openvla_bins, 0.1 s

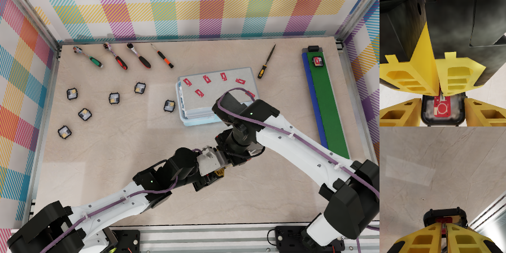R 102 96 796, -23 53 82, 41 82 -41, 4. L 81 111 799, 79 -13 60, 40 85 -34, 37. Camera 902, -2 -36 -93

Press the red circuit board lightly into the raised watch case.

128 128 128 128 128 128 11 128 128 127 128 128 128 0
